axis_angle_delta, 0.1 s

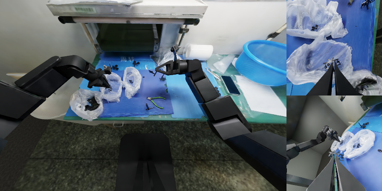R 534 -53 182, -4 100 -6, 64 -2 -77, 3. L 502 228 85, 5 -41 -91, -100 -9 -1, 4. Base. Camera 219 23 469, 49 -1 -87, -1 -100 0

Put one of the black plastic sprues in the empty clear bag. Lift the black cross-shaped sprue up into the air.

right position: -0.1 -0.5 -0.4; rotation: -0.98 0.08 0.19 1.5; gripper: 0.0
left position: -0.5 -0.3 -0.7; rotation: 0.04 0.91 -0.42 1.0; gripper: 0.0
base: 0.0 0.0 0.0
